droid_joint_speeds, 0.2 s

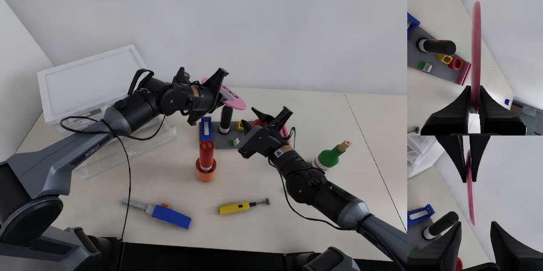R joints 25 71 -35 19 -21 -65, 341 -112 276, 89 42 -19, 41 -53 74, 37. L joints -41 97 -87 -12 33 -71, 384 -28 294, 55 -57 -61, 40 -47 79, 8. Camera 3 -2 709, 53 3 -85, 7 -100 1

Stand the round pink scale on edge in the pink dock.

[0.10, 0.06, -0.02, 0.05, -0.08, -0.14, 0.62, 0.00, 0.00, 0.00, 0.00, 0.00, 0.00, 1.00]
